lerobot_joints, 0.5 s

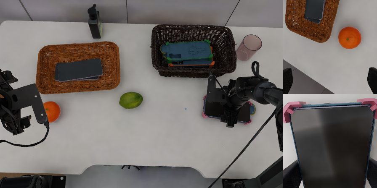R joints 0 106 -46 -4 31 -76, 282 -300 25, 2 0 -100, 99 -14 2, 79. L joints 6 59 -46 0 58 75, 227 328 241, 41 5 -91, -85 -33 -40, 99. Camera 3 1 907, 35 0 -94, 2 -100 1
{"right_j1.pos": 0.4, "right_j2.pos": 106.1, "right_j3.pos": -45.7, "right_j4.pos": -3.8, "right_j5.pos": 30.5, "right_j6.pos": -76.0, "right_grip.pos": 80, "left_j1.pos": 5.8, "left_j2.pos": 58.5, "left_j3.pos": -45.7, "left_j4.pos": 0.3, "left_j5.pos": 58.1, "left_j6.pos": 75.4, "left_grip.pos": 99}

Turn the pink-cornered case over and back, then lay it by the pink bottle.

{"right_j1.pos": 0.0, "right_j2.pos": 107.0, "right_j3.pos": -44.5, "right_j4.pos": -3.6, "right_j5.pos": 31.1, "right_j6.pos": -76.4, "right_grip.pos": 38, "left_j1.pos": 5.8, "left_j2.pos": 58.5, "left_j3.pos": -45.7, "left_j4.pos": 0.3, "left_j5.pos": 58.1, "left_j6.pos": 75.4, "left_grip.pos": 100}
